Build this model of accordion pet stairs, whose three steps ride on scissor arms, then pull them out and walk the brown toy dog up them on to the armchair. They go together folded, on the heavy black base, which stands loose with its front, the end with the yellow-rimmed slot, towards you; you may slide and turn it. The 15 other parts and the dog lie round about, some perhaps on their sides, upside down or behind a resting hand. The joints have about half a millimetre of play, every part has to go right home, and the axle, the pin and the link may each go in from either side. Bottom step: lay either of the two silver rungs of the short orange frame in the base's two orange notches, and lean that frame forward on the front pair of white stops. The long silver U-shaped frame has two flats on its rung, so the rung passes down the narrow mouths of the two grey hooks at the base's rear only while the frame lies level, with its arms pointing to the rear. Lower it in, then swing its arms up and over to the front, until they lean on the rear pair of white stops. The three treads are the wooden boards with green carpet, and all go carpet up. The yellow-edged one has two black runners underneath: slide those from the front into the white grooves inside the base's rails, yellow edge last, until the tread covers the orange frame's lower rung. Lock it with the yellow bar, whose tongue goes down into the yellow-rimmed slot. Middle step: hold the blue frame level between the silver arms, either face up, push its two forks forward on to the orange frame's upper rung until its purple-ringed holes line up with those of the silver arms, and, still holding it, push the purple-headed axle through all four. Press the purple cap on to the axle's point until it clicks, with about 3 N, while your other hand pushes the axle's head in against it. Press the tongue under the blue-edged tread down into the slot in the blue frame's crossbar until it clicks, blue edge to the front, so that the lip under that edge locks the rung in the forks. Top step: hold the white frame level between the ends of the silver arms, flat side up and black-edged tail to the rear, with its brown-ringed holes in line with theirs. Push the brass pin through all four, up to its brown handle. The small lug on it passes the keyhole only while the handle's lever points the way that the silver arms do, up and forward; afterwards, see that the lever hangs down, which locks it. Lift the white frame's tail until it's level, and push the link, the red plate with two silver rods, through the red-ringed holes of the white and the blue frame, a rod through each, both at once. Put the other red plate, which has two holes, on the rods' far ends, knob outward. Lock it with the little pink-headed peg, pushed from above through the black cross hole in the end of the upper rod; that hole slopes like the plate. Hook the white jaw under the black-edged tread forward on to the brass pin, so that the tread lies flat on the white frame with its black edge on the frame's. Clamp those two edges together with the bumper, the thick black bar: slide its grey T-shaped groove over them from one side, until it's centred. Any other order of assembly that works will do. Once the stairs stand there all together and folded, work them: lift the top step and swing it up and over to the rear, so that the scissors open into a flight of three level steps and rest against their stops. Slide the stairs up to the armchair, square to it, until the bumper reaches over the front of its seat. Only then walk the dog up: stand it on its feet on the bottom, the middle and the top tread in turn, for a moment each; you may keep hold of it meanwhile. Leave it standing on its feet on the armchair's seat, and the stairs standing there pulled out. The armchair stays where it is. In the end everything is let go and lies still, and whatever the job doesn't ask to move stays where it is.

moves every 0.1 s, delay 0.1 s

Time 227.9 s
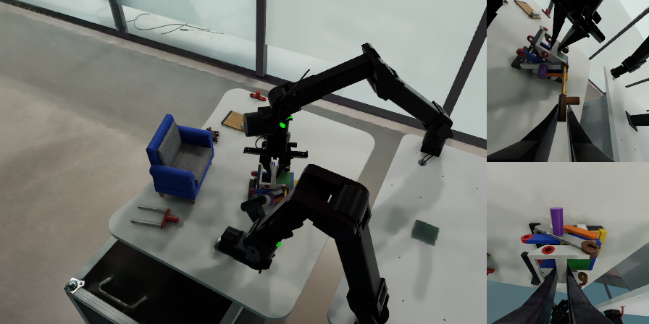C549 R523740442498599486600500490014 L525740411539539583580441491014

L501500507
L500501505
L500501505
L501501506
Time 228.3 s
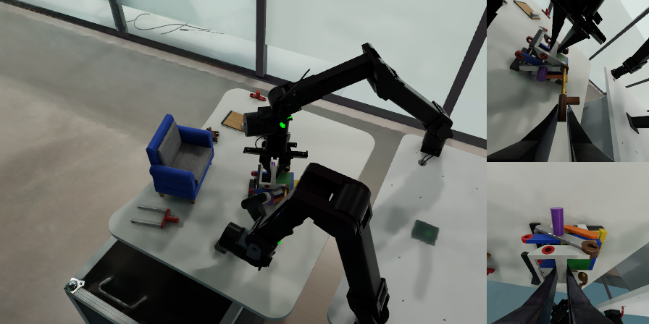C549 R523740442498599486600500490014 L526740413539540583580441491014

L501501507
L501501507
L501501508
L500501507
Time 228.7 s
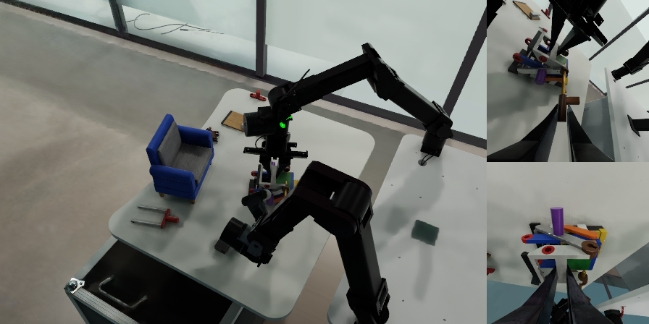C549 R523740442498599486600500490014 L526740416539540583580441491014

L500501507
L501501508
L501501508
L500501508
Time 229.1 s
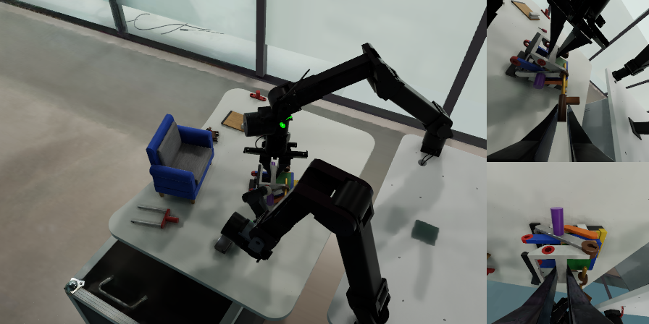C549 R523740442498599486600500490014 L526740418539540583580441491014

L500501508
L500501508
L500501508
L500501508
